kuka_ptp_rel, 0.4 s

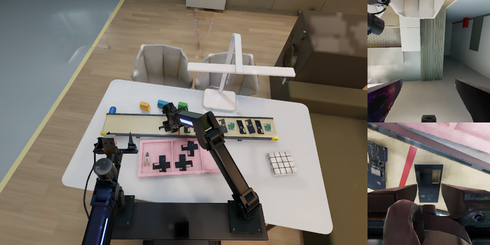R joints 35 154 115 -26 9 11, 474 69 68, 36 13 -92, -38 92 -2, 36. L joints -2 1 0 0 -1 0, 247 263 356, 100 3 -4, -3 100 -1, 84. Camera -151 -13 1073, 55 2 -84, 4 -100 0

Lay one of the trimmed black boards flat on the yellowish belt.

R: PTP_REL {A1 -0.01, A2 1.82, A3 0.07, A4 2.01, A5 0.20, A6 -0.11}
R: GRIP(21.5)
